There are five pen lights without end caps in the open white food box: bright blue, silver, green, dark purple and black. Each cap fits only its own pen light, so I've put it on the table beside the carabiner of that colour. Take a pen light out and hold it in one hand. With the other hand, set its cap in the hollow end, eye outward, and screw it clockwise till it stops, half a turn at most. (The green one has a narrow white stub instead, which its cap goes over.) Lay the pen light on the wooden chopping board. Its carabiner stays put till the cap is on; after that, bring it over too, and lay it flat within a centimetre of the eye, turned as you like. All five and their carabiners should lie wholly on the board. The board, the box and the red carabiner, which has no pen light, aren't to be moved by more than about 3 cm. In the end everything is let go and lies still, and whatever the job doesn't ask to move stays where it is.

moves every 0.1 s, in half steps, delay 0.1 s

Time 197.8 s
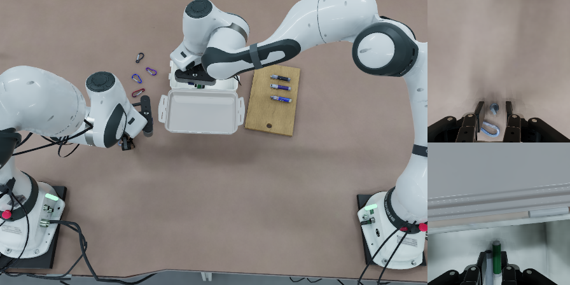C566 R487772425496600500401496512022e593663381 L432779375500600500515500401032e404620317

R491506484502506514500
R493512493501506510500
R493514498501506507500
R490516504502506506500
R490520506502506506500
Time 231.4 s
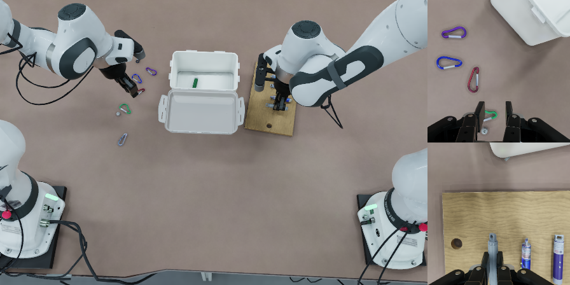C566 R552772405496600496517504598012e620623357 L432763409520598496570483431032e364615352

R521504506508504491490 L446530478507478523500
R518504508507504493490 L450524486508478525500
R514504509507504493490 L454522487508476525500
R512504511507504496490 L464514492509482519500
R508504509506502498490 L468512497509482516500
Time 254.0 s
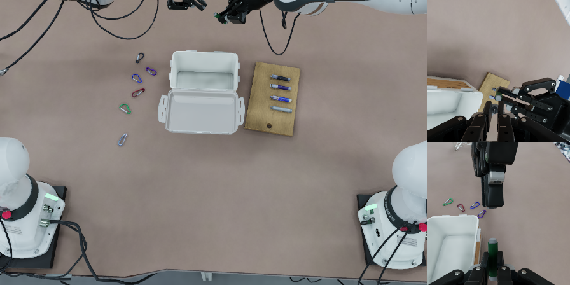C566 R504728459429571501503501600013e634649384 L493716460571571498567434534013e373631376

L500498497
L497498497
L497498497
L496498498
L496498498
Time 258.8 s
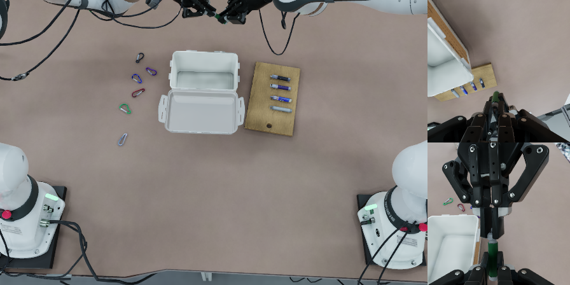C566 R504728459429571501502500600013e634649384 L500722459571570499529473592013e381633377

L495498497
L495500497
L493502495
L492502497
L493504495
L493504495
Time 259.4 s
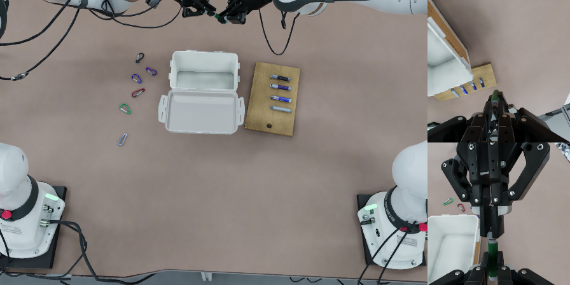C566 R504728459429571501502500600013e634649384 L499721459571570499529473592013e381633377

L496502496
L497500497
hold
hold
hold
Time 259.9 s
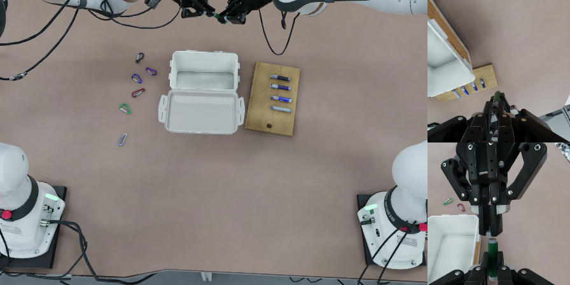C566 R504728459429571501502500600013e633649384 L499722459571571499529473592013e381632376

hold
L504504502
L510510502
L514516501
L520520501
L525524504
L531526505
L532526506
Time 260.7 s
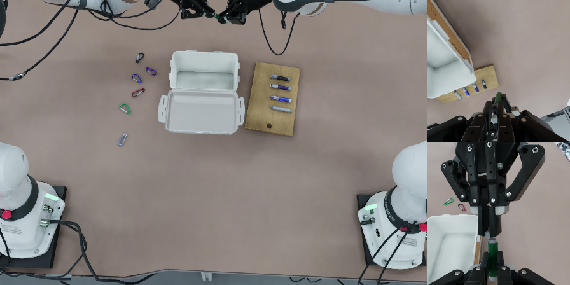C566 R504729459429571501501500600013e634649384 L499722458570571498530473592013e381632376

L535528506
R500496503 L536530508533532498490
R500496503 L536530508565566498490
R497494503 L539528508591594494490
R494492500 L536526508600608492490
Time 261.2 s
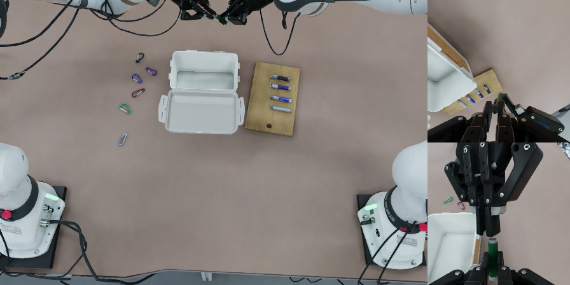C566 R505730460430571501502501600013e634649384 L500724458568573499551453572013e380634378

R489490496 L535526509604612491490
R488490495 L532528509604614491490
R488490495 L534528508605614489490
R488490495 L535526504605616489490
R488490495 L535526501605616489490
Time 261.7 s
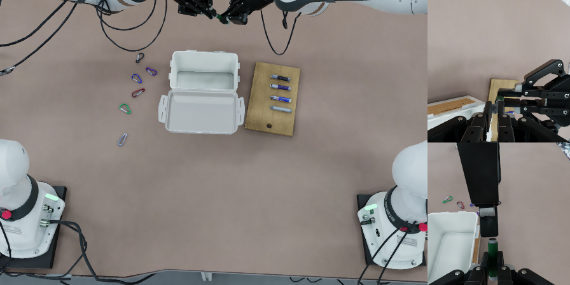C566 R505730460430571501502501600013e634649384 L500724459567574500573434479013e375638383

R488490495 L536528498605616489490
R488490495 L534528496603616489490
R489490496 L533530495603616489490
R490490498 L530532495601616491490
R496494501 L528532499603616489490
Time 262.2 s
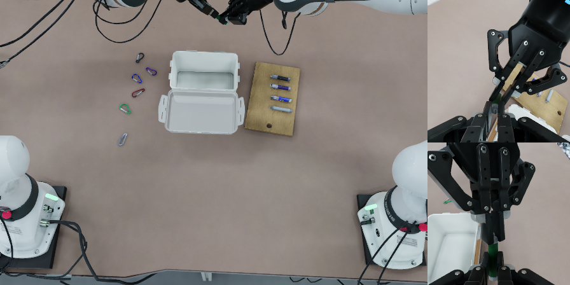C566 R504729459430571501502501600013e634649384 L501724459567574501525479406013e368644388

R496494501 L528532499603616489490
R494496500 L527532497601618491490
R494496500 L527532497601618491490
R493494498 L526532496600618492490
R494496500 L500500500500500500490
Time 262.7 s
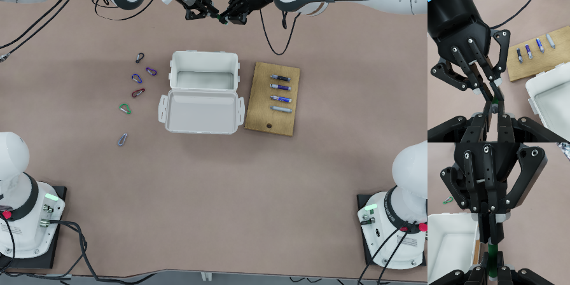C566 R504729459430571501502500600013e634649384 L501724459568573503455545423013e362651393

R494496500 L500500500500500500490
R494496500 L500500500486482502490
R496498498 L500502500489486502490
R497502497 L501506499493492501490
R500508497 L504512499494496500490
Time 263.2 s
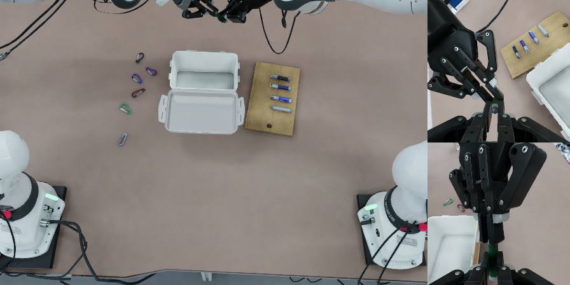C566 R503727460429570501502500600013e634648384 L501722459568573504454547425013e360652393

R503510497 L506516498494496500490
R503512497 L507516499494496500490
R503512497 L507516499494498500490
R503512497 L507516499
R503510497 L507516499
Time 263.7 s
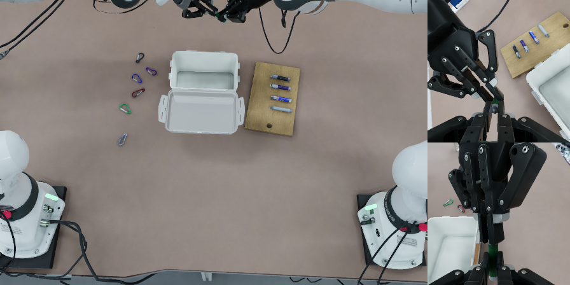C566 R503727459429570501502500600013e634648384 L500722459568574504454546424013e360652393

R503510497 L507516499504508499490
R503510500 L508514501513516499490
R501506501 L507512502521526500490
R503504503 L507508505527532500490
R501502504 L507508505530536500490
R501502504 L507508505533536501490
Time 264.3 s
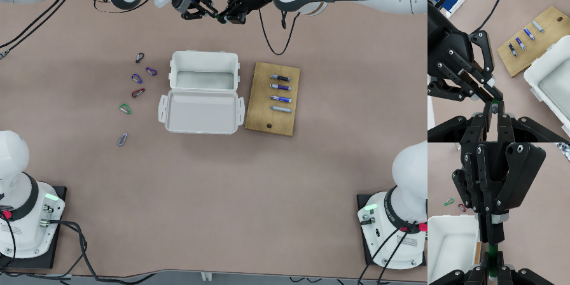C566 R503728459429571501502500600013e634648384 L500723458567574504446552434013e360652393

R503502503 L500500500500500500490
L500500500500500500490
hold
hold
hold
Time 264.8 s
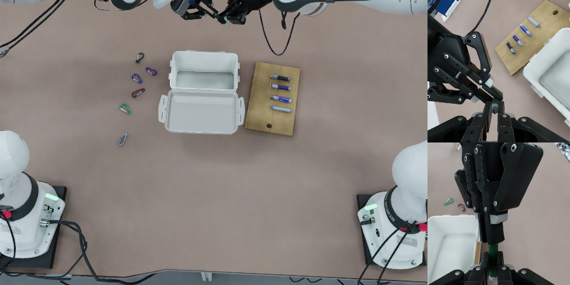C566 R503728459429571501502500600013e634649384 L501723459567574504444554437013e360652393

L497496500
L494492500
L492490499501502499520
L489486499501502499520
L477476499501502499520
L469466498500502500511
R518514481499502493490 L465460496
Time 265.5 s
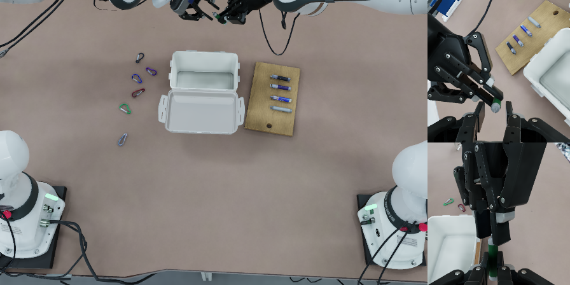C566 R503728459429571501502500600013e634648384 L500721459567574504444554437032e359651393

R536528460498502486490 L461460495
R553542439497502479490 L462460493
R555540441500502479490 L468470491
R568540435502504475490 L459490472507510507500
R577540430503504470490 L449508452511516512500
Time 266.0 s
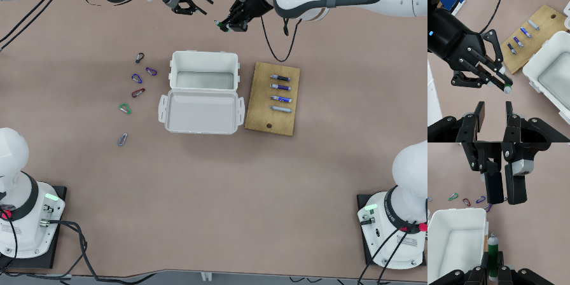C566 R507733453432573499503504600013e635646382 L495717459567574504444554437032e354649391

R584544423503506468490 L439522434513522518500
R576538435503504470490 L442518444513518515500
R579538435503506470490 L438520442515520516500
R583540434505506469490 L435522442516522518500
R588546430503506468490 L432526435516526521500
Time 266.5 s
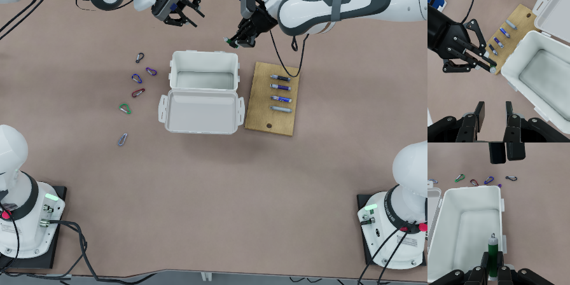C566 R515740442441581498505506600013e635638376 L487722448561579500434552446032e348646387

R579538441505504472490 L444518448515520516500
R580538440505506469490 L441518448515520516500
R582538438505506469490 L438520445515522516500
R588542433505506466490 L433524439514526519500
R580534445506504471490 L443518451513522515500
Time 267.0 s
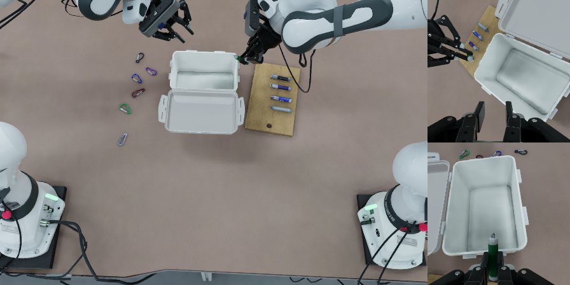C566 R523747430451587497508508599013e634632369 L478728437553585497423547457032e343642383

R581534444507506472490 L441518451515522516500
R584534444508506469490 L439520450515524516500
R590540436506506468490 L434524441514528519500
R580532448507504472490 L445516453512522516500
R580532448509504471490 L443518454513522515500
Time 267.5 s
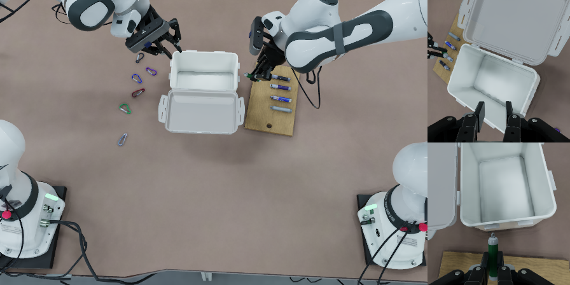C566 R533754419462592496511509599013e631626362 L469733426545589494414542470032e339639379

R581532447509504471490 L442520453513524515500
R586538440509506468490 L435526445513528518500
R575530452510504472490 L446520457510524515500
R575528452510504469490 L445522456510524515500
R578528452512502468490 L443524454512526516500
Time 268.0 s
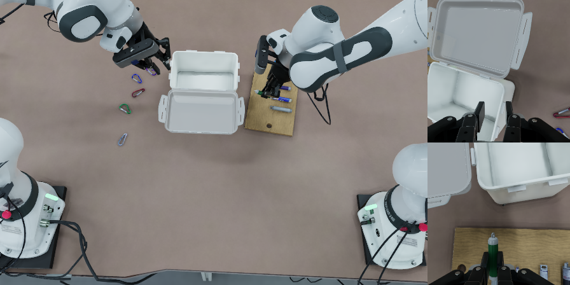C566 R542761408472596495514509599013e627622356 L460739416537592491408535483032e335636375

R583532445511504467490 L437530447513530518500
R570522459512502471490 L450520462512524513500
R566516466512502471490 L447522461512524513500
R561512475512502471490 L446526460510526515500
R561512475510502469490 L439534452510530518500
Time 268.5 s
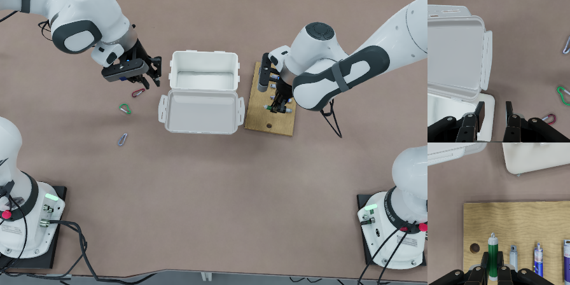C566 R549767399485599496518507598013e622620352 L452746406528595489404528497032e333635371

R554508482509502474490 L453524465509524513500
R549510486509500476490 L451526463508526512500
R546512491510500478490 L448530463509528513500
R546518491508500479490 L442536455508532515500
R540514494508500482490 L455526468508526512500
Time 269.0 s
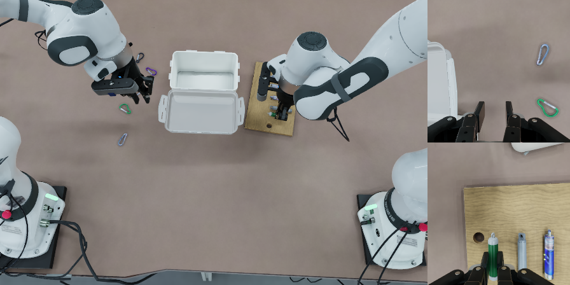C566 R553771396494600497520504598013e619620351 L443753396518597487403520511032e331634369

R531512496507498486490 L454530466508526512500
R527510500506498489490 L450534464508528512500
R524512500505498490490 L443542457508532515500
R523510501503498492490 L454532469505526512500
R518510500503496495490 L451536469505526512500e509488492
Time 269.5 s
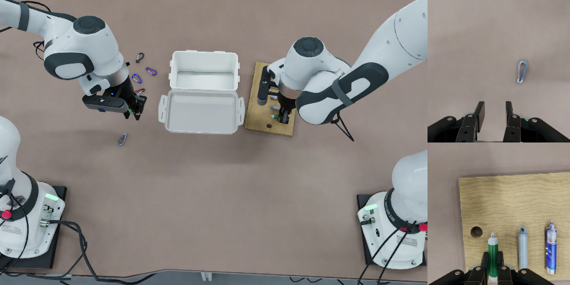C566 R555773395498600499521501598013e618620351 L435760385509598485404513525032e331633368

R516510500503496495490 L450540467503530513500
R516512500503496495490 L448544463502532514500
R514510501503498495490 L451544460499538514500
R511508501 L460538466498540515500
R510504502 L471530480499536514500
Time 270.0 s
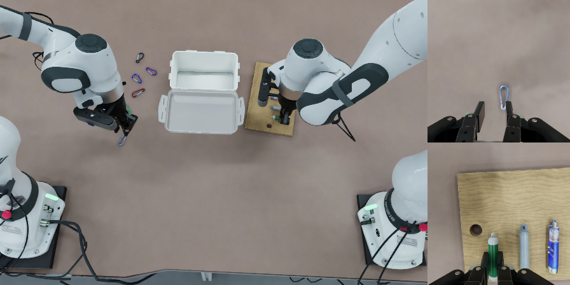C566 R556774395499600499521502598013e618621352 L426768376499598482409506541032e332633369

R511502504504496496490 L482528492502530511500
R510502505504496496490 L490528501502524509500
R510502505504496496490 L493528507504520507500
R508502503 L494524511502516506500
R507500502 L499514517505514503500
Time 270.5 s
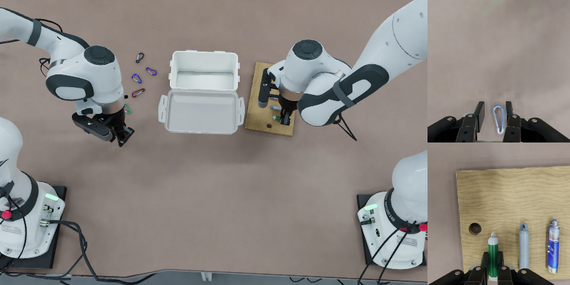C566 R557775395500600500520500598013e617621352 L423773372491598480414502551032e336634372

R504498502 L503512524506510500500
R503498500 L505514527506510500500e521500511
L507514526506508500500
L510514523504508499500
L514512522504506499500
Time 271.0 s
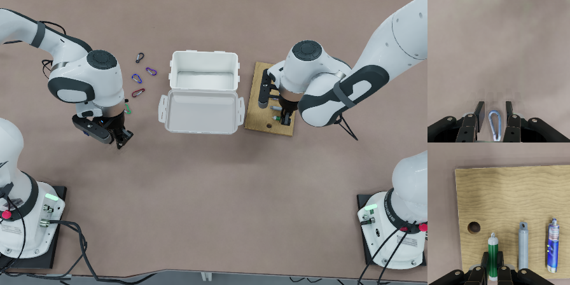C566 R557775395500600500519500598013e617621352 L421776372489597481415501553032e338635374

L516508521506506498500
L517504519504504496500
L517502519504504496500
L517500519504504496500
L516500518504504496500
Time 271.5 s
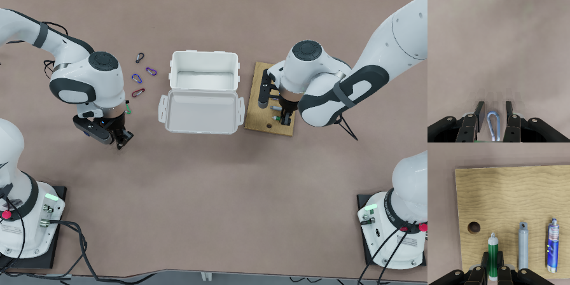C566 R557775395500600500519500598013e617621352 L421777372488597481415500553032e339635375

L516500518504504496500
L513500515
L508500512
L504500507
L498500504
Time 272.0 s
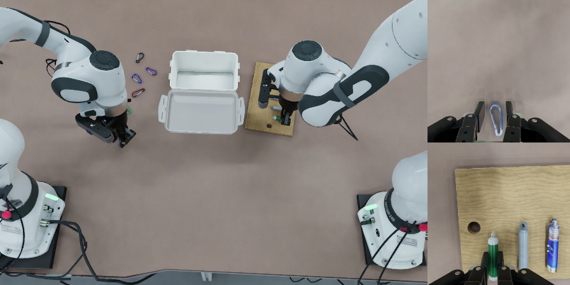C566 R557775395500600500519500598013e617621352 L424777374490598483416501554032e340635375

L497500503
L496500501
L496500501
hold
hold
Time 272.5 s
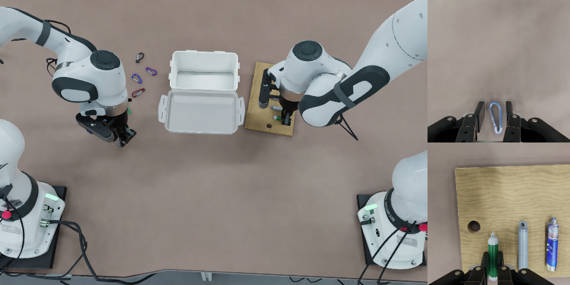C566 R557775395500600501519499598013e617621351 L423777375490598483416500555032e340635375

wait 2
L499500496
L499500496
L499500496
L499500496
L499500496
L499500496
L499500496
L499500496
R499504499 L500496497500484500500
R499508499 L503492497500470500500
R500510500 L503492497499456501500
R500512500 L500494494499448501500
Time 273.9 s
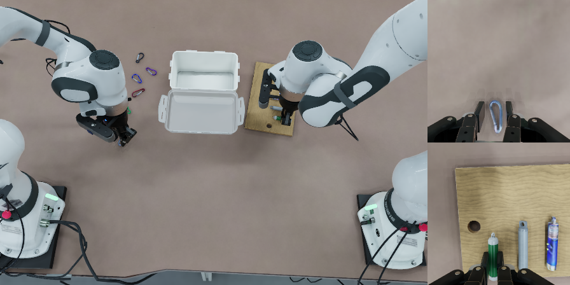C566 R557775395501600501520499598013e617620351 L424777375491598483412501548032e340634375

R499512501 L498498494497460503500
R499514501 L496502493497472503500
R497514500 L496502493497484503500
R497516500 L498500494497488503500
R496514498497500503514 L500498494499490501500
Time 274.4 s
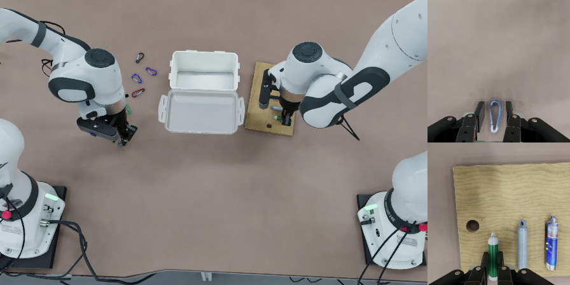C566 R558775395501600502520498598013e617621351 L424777375494598482406501535032e339634374

R496514498497500503510 L500496494499492501500
R496514498496500501510 L500496494499492501500
R496514498 L498496494497492503500
R496492498 L499496496497494503500
R497468500 L500496497
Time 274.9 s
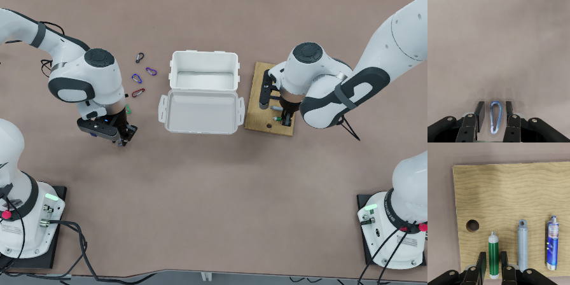C566 R558776395501600501520499598023e617620351 L424777374494598481405501533032e339634374

R506440513 L500498500
R520416525
R535406533
R555416547
R568432555503496495500
